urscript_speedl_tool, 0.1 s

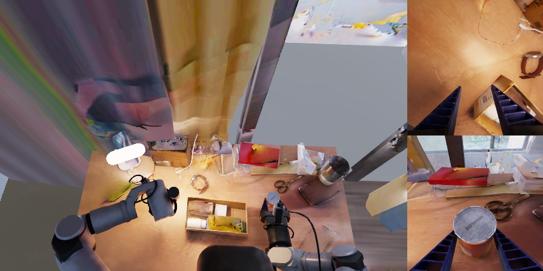R 305 1290 346, 3 34 94, 100 0 -3, 56. L -154 1203 303, -7 97 22, 74 -10 67, 52. Camera 1328, 0 89 46, 100 0 0

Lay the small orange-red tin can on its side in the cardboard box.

speedl(in_tool([0.070, 0.006, -0.048, -0.19, -0.26, 0.07]), a=5) # right
rq_move(217) # right
speedl(in_tool([0.000, 0.000, 0.000, 0.00, 0.00, 0.00]), a=5) # left
rq_move(130) # left
